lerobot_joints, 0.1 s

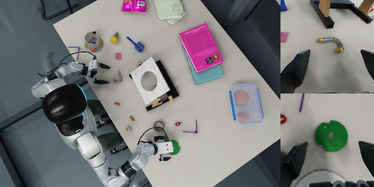R joints -3 -52 -9 -17 86 45 -49, 283 -317 39, 64 -31 -71, -44 -90 0, 83. L joints 24 28 16 -33 -30 27 -38, 217 161 38, 75 -55 -37, -51 -83 21, 83. Camera 157 -260 1229, 12 20 -97, 85 -53 0
{"right_j1.pos": -2.9, "right_j2.pos": -51.9, "right_j3.pos": -9.4, "right_j4.pos": -16.9, "right_j5.pos": 86.1, "right_j6.pos": 44.5, "right_j7.pos": -49.4, "right_grip.pos": 99, "left_j1.pos": 24.1, "left_j2.pos": 28.4, "left_j3.pos": 16.4, "left_j4.pos": -32.5, "left_j5.pos": -29.8, "left_j6.pos": 26.8, "left_j7.pos": -38.3, "left_grip.pos": 100}

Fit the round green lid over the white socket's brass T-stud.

{"right_j1.pos": -4.9, "right_j2.pos": -50.4, "right_j3.pos": -6.4, "right_j4.pos": -12.4, "right_j5.pos": 81.0, "right_j6.pos": 42.7, "right_j7.pos": -45.2, "right_grip.pos": 100, "left_j1.pos": 24.1, "left_j2.pos": 28.4, "left_j3.pos": 16.4, "left_j4.pos": -32.5, "left_j5.pos": -29.8, "left_j6.pos": 26.8, "left_j7.pos": -38.3, "left_grip.pos": 100}
